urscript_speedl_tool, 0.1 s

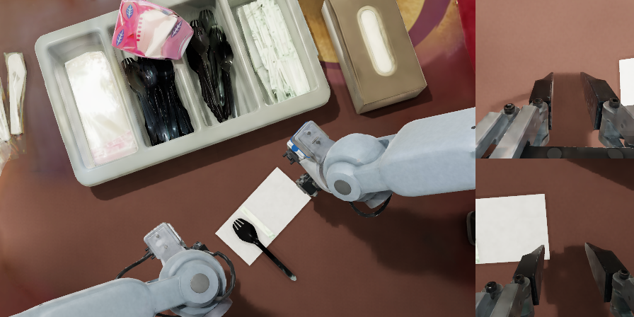R 135 1268 193, -12 99 12, 69 0 72, 40. L -98 1268 33, -12 98 13, 78 1 63, 25. Camera 1349, 0 99 17, 100 0 0

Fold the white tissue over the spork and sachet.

speedl(in_tool([-0.007, -0.075, 0.014, -0.01, -0.06, -0.02]), a=5) # right
rq_move(142) # right
speedl(in_tool([0.121, -0.154, -0.013, 0.03, 0.06, 0.13]), a=5) # left
rq_move(178) # left
